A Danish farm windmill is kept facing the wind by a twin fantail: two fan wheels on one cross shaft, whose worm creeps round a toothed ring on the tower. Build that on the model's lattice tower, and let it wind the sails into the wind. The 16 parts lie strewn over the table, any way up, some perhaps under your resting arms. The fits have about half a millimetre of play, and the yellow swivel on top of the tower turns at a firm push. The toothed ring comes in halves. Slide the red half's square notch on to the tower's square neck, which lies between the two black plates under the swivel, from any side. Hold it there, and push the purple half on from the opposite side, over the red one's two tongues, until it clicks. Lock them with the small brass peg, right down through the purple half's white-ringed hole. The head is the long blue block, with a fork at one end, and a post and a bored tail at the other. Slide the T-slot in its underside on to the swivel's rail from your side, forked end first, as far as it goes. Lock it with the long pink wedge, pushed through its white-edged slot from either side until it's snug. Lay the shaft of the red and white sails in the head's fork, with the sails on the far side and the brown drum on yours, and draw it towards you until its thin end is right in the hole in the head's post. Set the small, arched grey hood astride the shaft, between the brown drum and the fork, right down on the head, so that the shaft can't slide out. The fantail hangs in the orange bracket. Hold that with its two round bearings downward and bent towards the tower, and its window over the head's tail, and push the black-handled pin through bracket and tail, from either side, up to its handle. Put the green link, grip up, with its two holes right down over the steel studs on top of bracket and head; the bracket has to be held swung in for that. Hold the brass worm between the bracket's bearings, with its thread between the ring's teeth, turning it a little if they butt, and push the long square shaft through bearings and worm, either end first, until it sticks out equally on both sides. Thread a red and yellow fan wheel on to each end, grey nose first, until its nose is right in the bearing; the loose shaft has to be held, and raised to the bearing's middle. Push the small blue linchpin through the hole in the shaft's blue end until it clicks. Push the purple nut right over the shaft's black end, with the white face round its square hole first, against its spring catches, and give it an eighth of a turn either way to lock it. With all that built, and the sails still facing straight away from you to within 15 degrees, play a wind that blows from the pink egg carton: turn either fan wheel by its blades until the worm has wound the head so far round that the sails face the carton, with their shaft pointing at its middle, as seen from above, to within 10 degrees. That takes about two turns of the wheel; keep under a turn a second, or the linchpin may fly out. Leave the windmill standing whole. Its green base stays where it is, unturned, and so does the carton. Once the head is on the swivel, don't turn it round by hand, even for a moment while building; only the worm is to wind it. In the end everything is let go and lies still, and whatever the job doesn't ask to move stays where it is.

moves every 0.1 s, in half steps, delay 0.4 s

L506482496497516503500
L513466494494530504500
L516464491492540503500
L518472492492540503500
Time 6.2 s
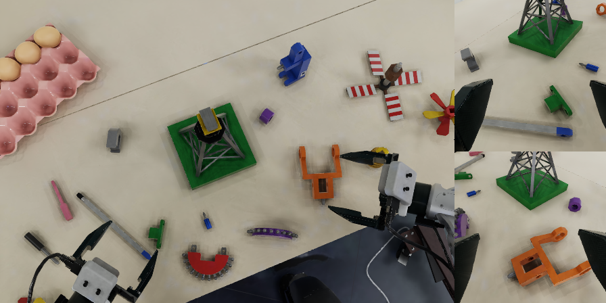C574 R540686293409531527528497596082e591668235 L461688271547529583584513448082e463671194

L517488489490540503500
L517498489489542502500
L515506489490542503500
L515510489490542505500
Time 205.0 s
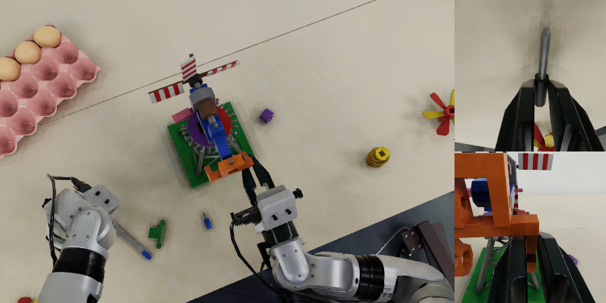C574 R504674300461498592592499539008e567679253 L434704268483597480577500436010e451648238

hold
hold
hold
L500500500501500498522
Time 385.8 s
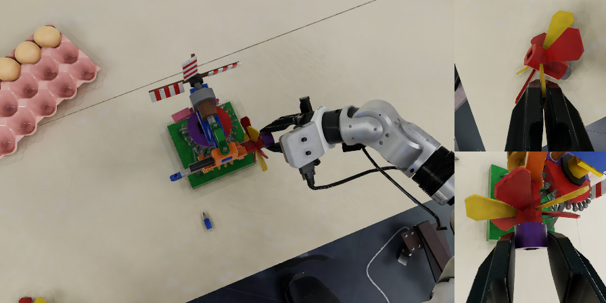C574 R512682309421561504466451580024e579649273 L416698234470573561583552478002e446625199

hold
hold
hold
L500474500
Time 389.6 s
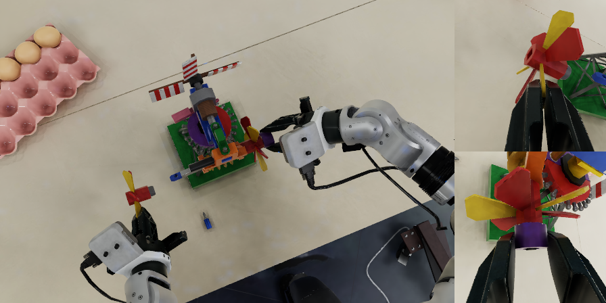C574 R512682310421561504466451580024e579649273 L465682282478550584577455546002e445650212

L520484514508502501499
L518484513508502501499
L514486509508502501499
L510486508508502501499
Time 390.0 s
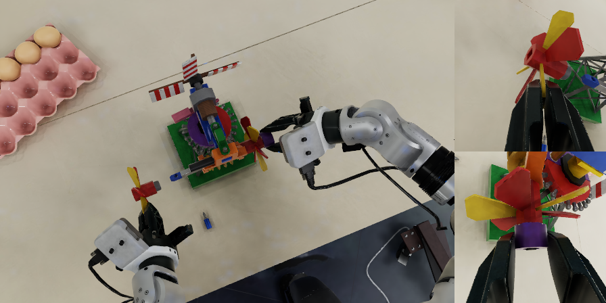C574 R512682310421561504466451580024e579649273 L468682283478550584573451548002e446653215

L508484507508502501499
L508484507506502500499
L508484507506504500499
L508484507507504498499
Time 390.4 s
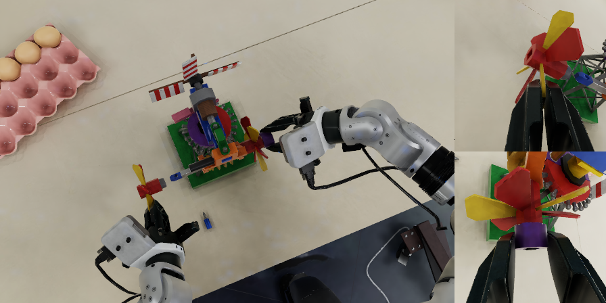C574 R512682310421561504466451580024e579649273 L469682284478549584573451548002e447655216

L507488505507504498499
L505490504
L501494503
hold
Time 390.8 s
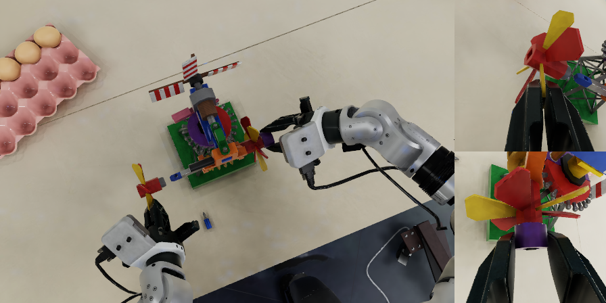C574 R512682310421561504466451580024e579649273 L469681284477549584573452548002e447655217

hold
hold
hold
hold
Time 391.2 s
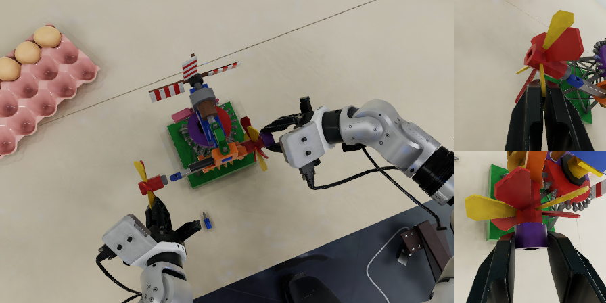C574 R512682310421561504466451580024e579649273 L470680285479547586574450545002e447655217

L501500498498498499499
L501502498
L501502498496498499499
L503502499497498497499
L503504499
L503504497495498496499
L501502496
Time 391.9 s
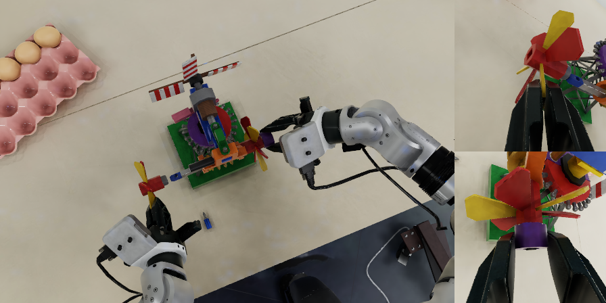C574 R512682310421561504466451580024e579649273 L470680285478547585573450546002e447655217

L503502499
hold
hold
hold
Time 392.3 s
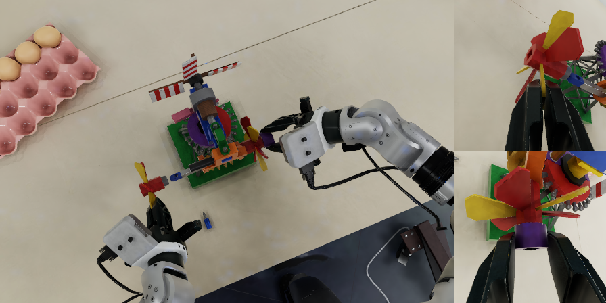C574 R512682310421561504466451580024e579649273 L471680284478549585572450548002e447656217

hold
hold
hold
hold
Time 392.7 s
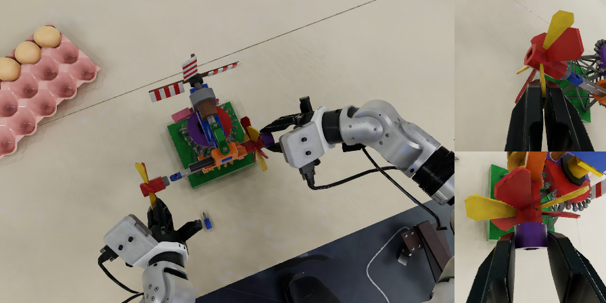C574 R512682310421561504466451580024e579649273 L471680284478549584572449548002e447656217

L502502501
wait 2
L502500501
hold
L504500501
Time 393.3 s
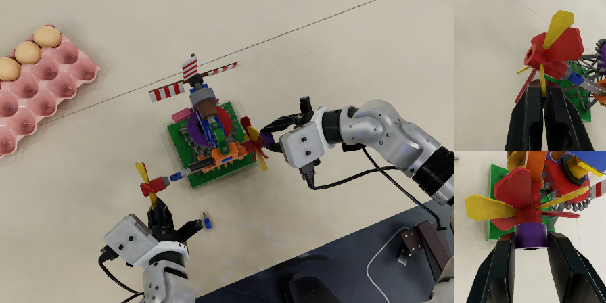C574 R512682310421561504466451580024e579649273 L471681285478550584571449548002e447656217

L504500501501500498499
L506500502
L505500504
L507500505
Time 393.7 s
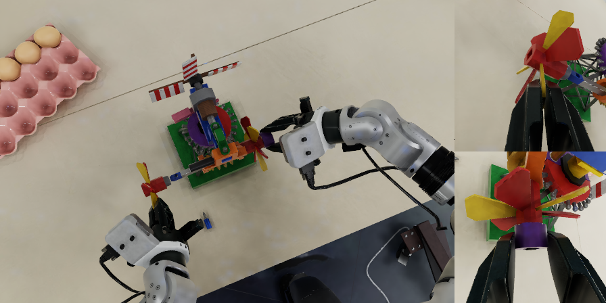C574 R512682310421561504466451580024e579649273 L471681285478550584572450548002e447656218

L507500503
L507500503
L507500503
L507500503
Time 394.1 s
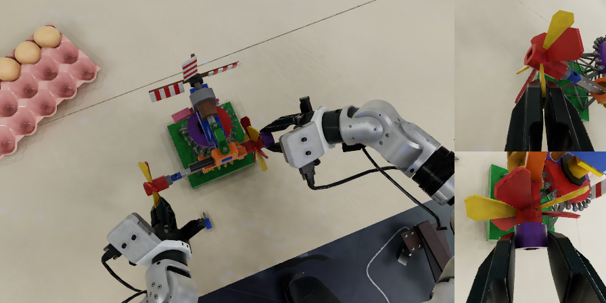C574 R512682310421561504466451580024e579649273 L472681285479550584571449548002e448657218

L507500503
L504500501
hold
hold
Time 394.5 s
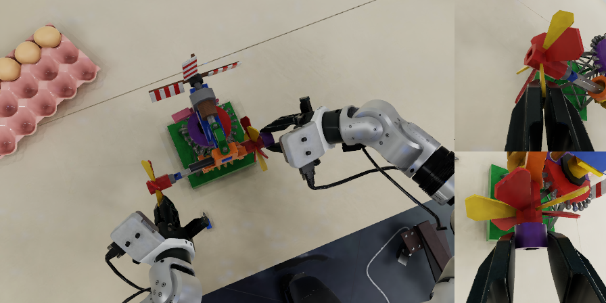C574 R512682310421561504466451580024e579649273 L473681286479550584571449548002e448658220

hold
L501498503
L503496503499502502499
L503496503
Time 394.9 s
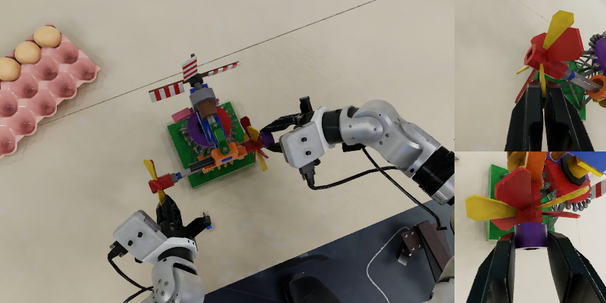C574 R512682310421561504466451580024e579649273 L474681286479550584571449548002e449658220

L505496504497502501499
L505498504
L505498504497504501499
L507500503
L507500503
L509500504
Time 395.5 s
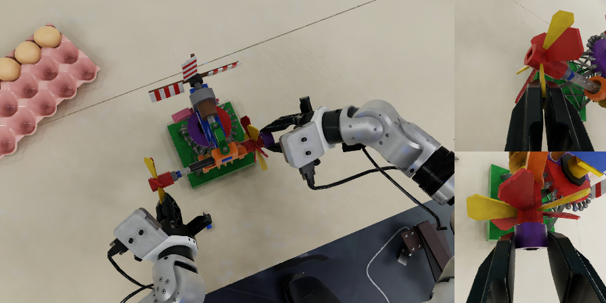C574 R512682310421561504466451580024e579649273 L474680287478550584572450548002e449658221

L509500504
L509498504
L507498505
L510498506
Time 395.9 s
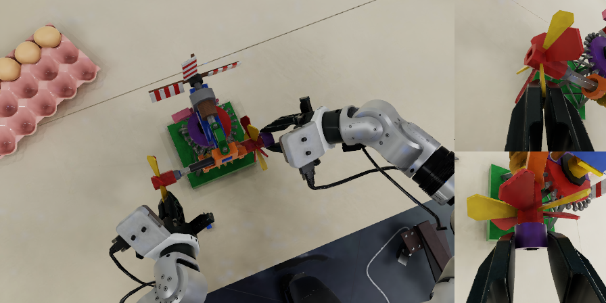C574 R512682310421561504466451580024e579649273 L475680287479550584573451547002e449658222

L512498507
L516498508
L516498508
L517498506
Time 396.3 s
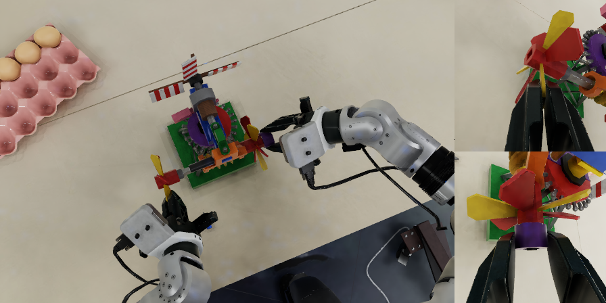C574 R512682310421561504466451580024e579649273 L476680287479551584573451548002e450658223

L515498506
L516498508
L516498508
L511500504
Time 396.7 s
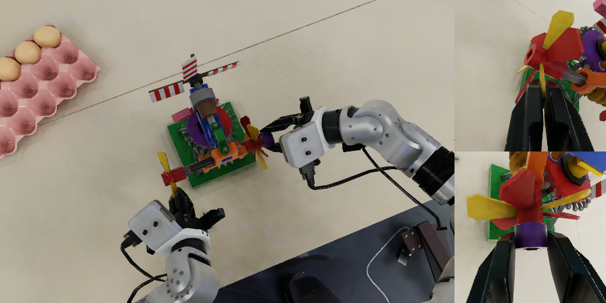C574 R512682310421561504466451580024e579649273 L479680289479551584573451548002e452660226

L506500502
hold
hold
hold
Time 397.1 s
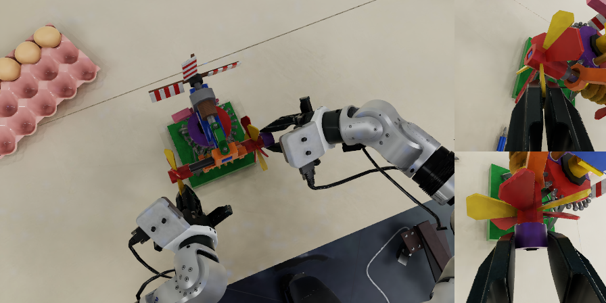C574 R512682310421561504466451580024e579649273 L481680290479551584573451547002e453661228

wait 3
L504498501501500498499
L505498504
L505498504
L505498504
L504498501
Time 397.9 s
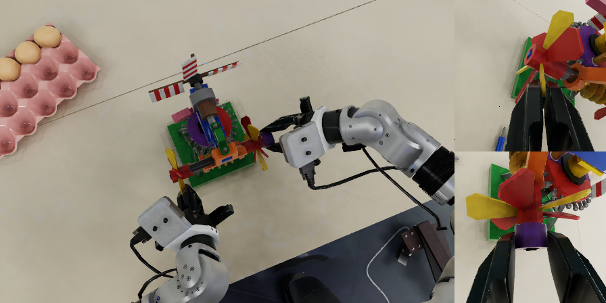C574 R512682310421561504466451580024e579649273 L482680290479550584573451547002e453662229

L504498501
L503500503
L505500504
L505498504
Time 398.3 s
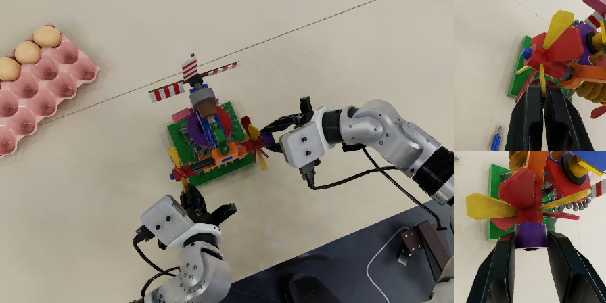C574 R512682310421561504466451580024e579649273 L483680290480551584573451547002e454662229

L503498503
L504498501
L504500501
L505500504
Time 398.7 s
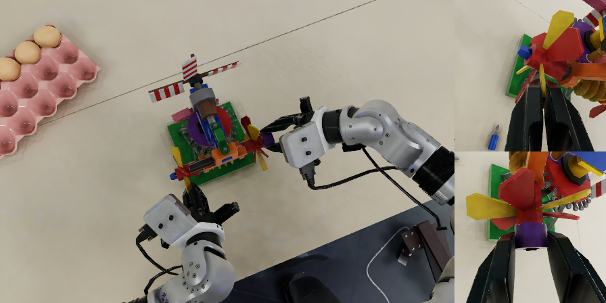C574 R512682310421561504466451580024e579649273 L484680291480551584573451547002e455663230

L505500504
L504498501
hold
hold
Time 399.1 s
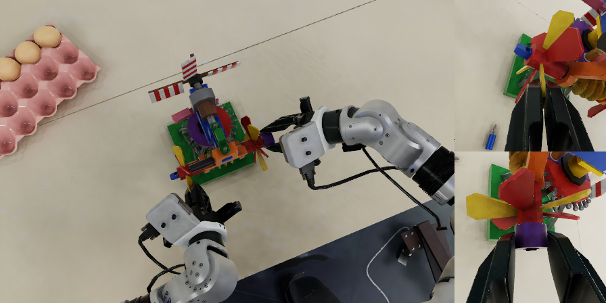C574 R512682310421561504466451580024e579649273 L485680291480550584573451547002e456663231

hold
hold
L500498500501500498531
L500498500501500498531
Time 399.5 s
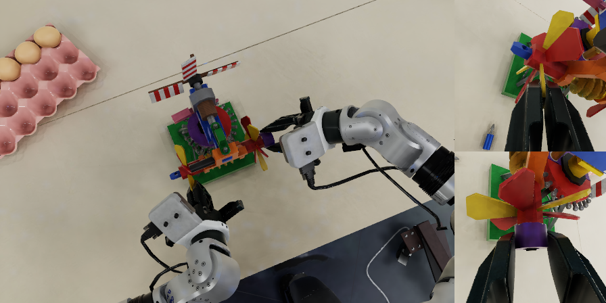C574 R512682310421561504466451580024e579649273 L485680291479551584573451548002e456663231

L500500500500500500521
hold
hold
hold
hold
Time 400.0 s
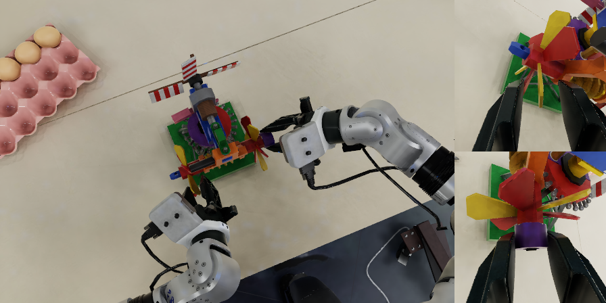C574 R512682310421561504466451580024e579649273 L486680291480550584573450547030e456663232

L488478491
L479456483
L481424476508506501500
L491408473516510502500
L510412480526516506500
L523426490531520508500
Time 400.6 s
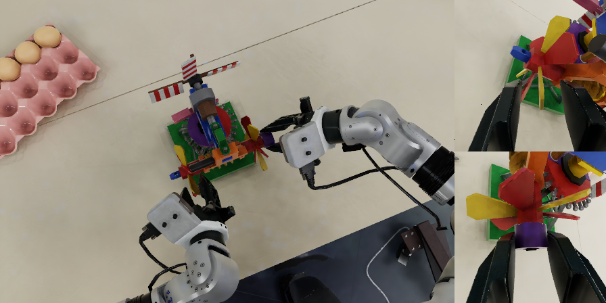C574 R512682310421561504466451580024e579649273 L484678291479550584573451547032e455662231

L529440498536520512500
L529442503540520513500
L534450500539520515500
L538458495537522514500
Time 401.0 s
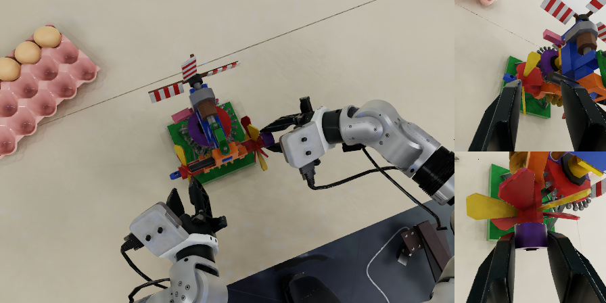C574 R512682310421561504466451580024e579649273 L484662287485537592578447534032e450655230

L540466490536524518491
L542470486533524519491
L543476482533524521495
L544480480532524523500
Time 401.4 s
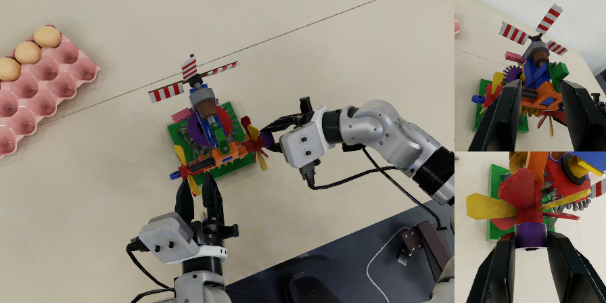C574 R512682310421561504466451580024e579649273 L489653288493516599584447514032e450655229

L545484477529526524500
L545488477529526526500
L544492474529526526500
L545496472529524526500
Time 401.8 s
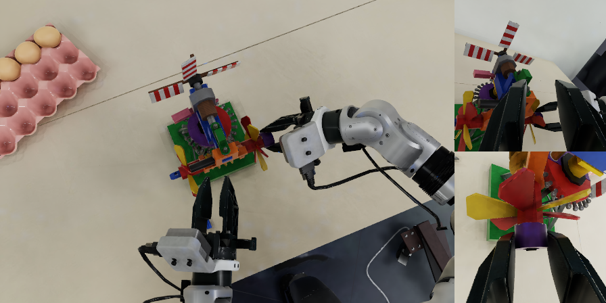C574 R512682310421561504466451580024e579649273 L497646285509492599590458489023e450657228

L543498471528524528500
L543500471525524529500
L541504471525524529500
L543504471525524529500
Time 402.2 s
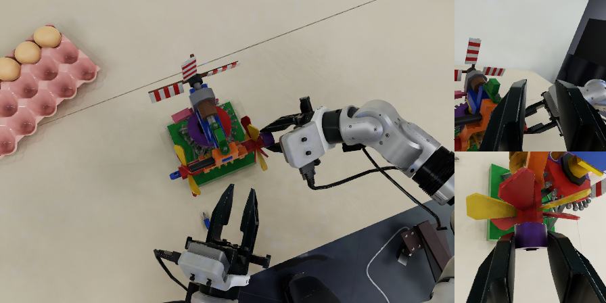C574 R512682310421561504466451580024e579649273 L504643281526476593591475468023e450658226

L541504471525524529500
L542506469525524529500
L539510470523524530500
L539510470523524530500
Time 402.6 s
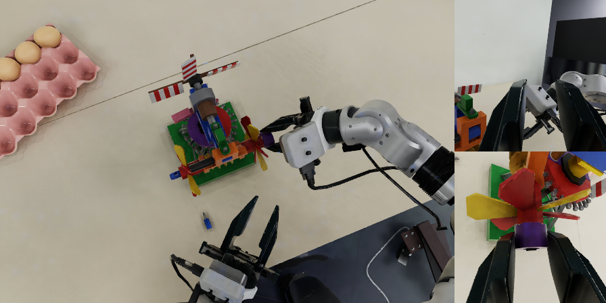C574 R512682310421561504466451580024e579649273 L511642277542468585588494454023e450657225

L537514471522522532500
L536518473522522532500
L531522475521522534500
L528524477519520535500e494476515
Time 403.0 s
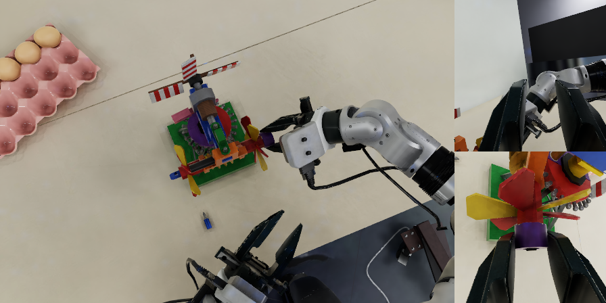C574 R512682310421561504466451580024e579649273 L518642271560463571580518442023e449656226

L526526478519520535500e494474515
L526530478517520534500
L520536482516518536500
L515538482515516538500
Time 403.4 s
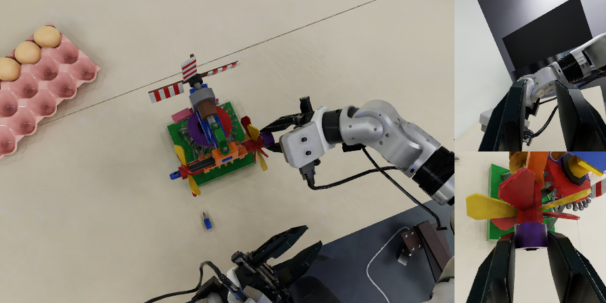C574 R512682310421561504466451580024e579649273 L525644267576466556565542436023e449654228

L512540485515516540500
L509542486515516540500
L506546490513514539500
L503548493512512541500
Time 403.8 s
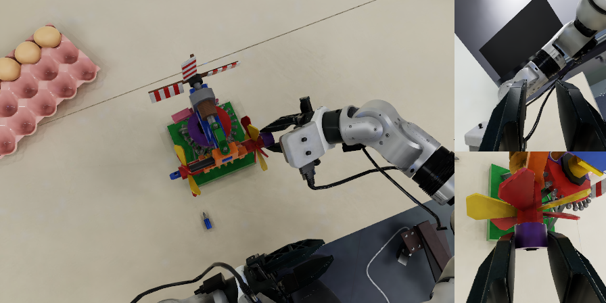C574 R512682310421561504466451580024e579649273 L529647263588477541546562436023e448649230

L498550495511510543500
L494552498511510543500
L493556497511508543500
L490556498511508543500
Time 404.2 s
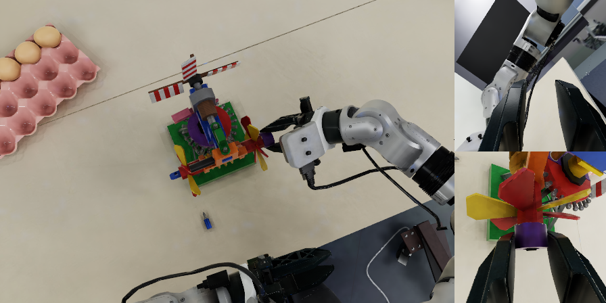C574 R512682310421561504466451580024e579649273 L531653260595495530523577440023e447646232

L487558501511506545500
L485558501509506544500
L482560502509506544500
L480560501510506542500
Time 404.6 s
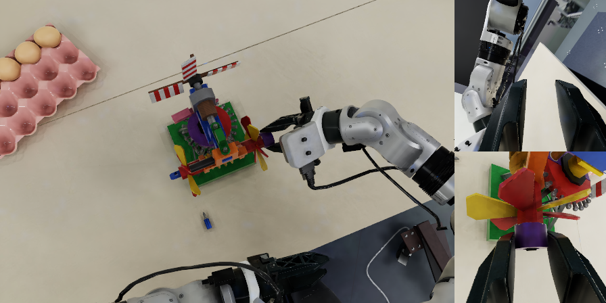C574 R512682310421561504466451580024e579649273 L531662259595517524498585447023e447642233

L480558503509504544500
L477558504509502544500
L477556504509502544500
L474556505511502545500
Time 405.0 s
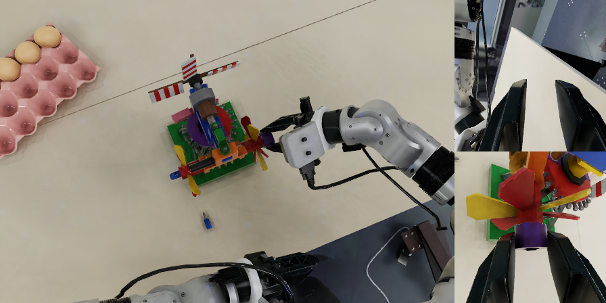C574 R512682310421561504466451580024e579649273 L528671260589540522473585455023e448640235

L472554506511502545500
L469552508511502545500
L467550509509500544500
L466548511511500545500
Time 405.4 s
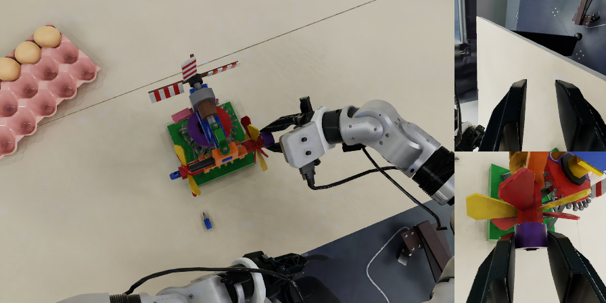C574 R512682310421561504466451580024e579649273 L525680260576561523450577462023e450639238

L461544513510498547500
L458542514510496547500
L453536516511494545500
L448532519511492545500
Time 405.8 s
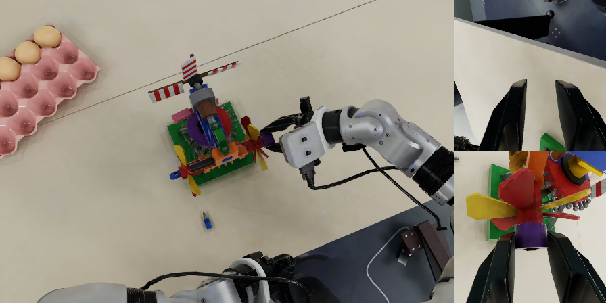C574 R512682310421561504466451580024e579649273 L520689261558577526429564469023e453640243

L442522523513490545500
L439516524513490545500e515500512
L434508526513486545500e512496509
L434502526511486543500
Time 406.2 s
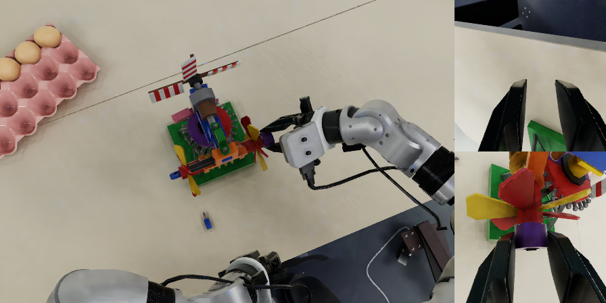C574 R512682310421561504466451580024e579649273 L514695263536588531415544472023e457640248

L455500517506490528500
L458500516506490524500
L460502515506492524500
L459502517508492524500
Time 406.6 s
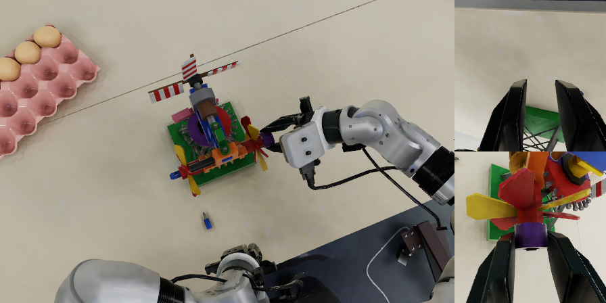C574 R512682310421561504466451580024e579649273 L504697267509591539407522470023e460639250

L467504513505492519500
L473508513503494514500
L480510514502496511500
L482512513503496510500
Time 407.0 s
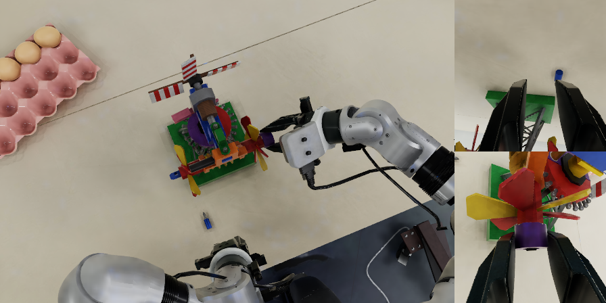C574 R512682310421561504466451580024e579649273 L498697270494590543406509467023e462638252

L484512509501496509500
L482512508502496507500
L482512508502496507500
L488510504
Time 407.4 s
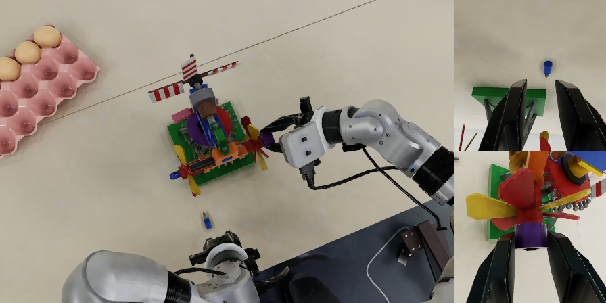C574 R512682310421561504466451580024e579649273 L494698273485588545407503464023e463638253

L493508502
L496506500
L494504500
L494504500
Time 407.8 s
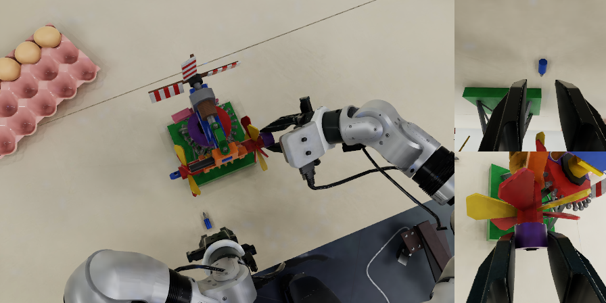C574 R512682310421561504466451580024e579649273 L492699274482587546407500463023e463638253

L496504500
L496502500
hold
hold
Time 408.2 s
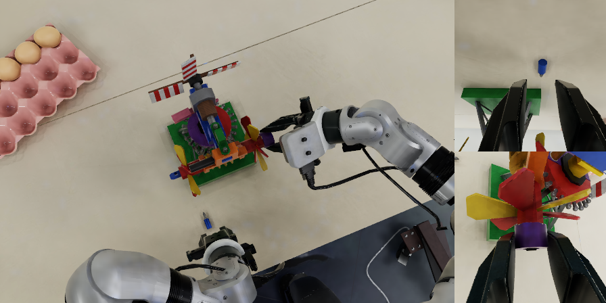C574 R512682310421561504466451580024e579649273 L492700274481587546407500463023e464638253

hold
L496512505
L493520508
L491524512
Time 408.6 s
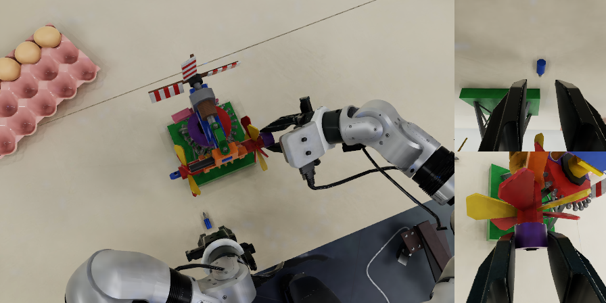C574 R512682310421561504466451580024e579649273 L492700274481587546407500463023e464639253

L495518509
L497514507
L497514507
L497516507
L497514507
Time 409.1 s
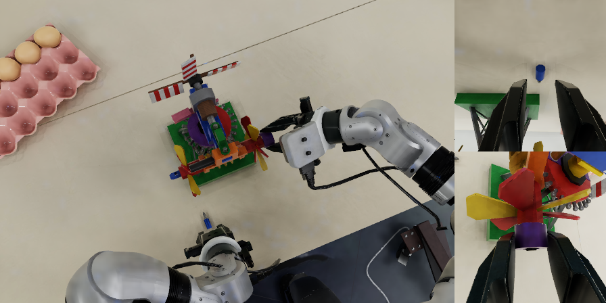C574 R512682310421561504466451580024e579649273 L491703276481587546407500462023e463640253

L500510506
L500510506
L501506503
hold
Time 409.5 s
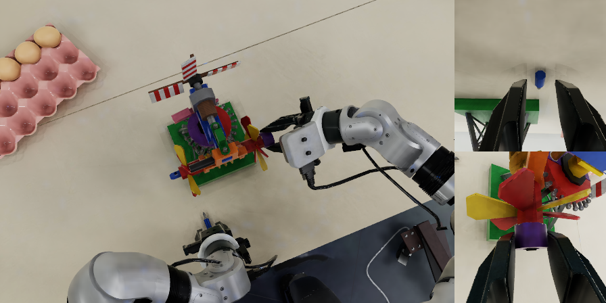C574 R512682310421561504466451580024e579649273 L490706277481586546407500462023e464641252

L502500501498500499477
L502500501498500499477
L502500501500500500491
L502500501500500500493
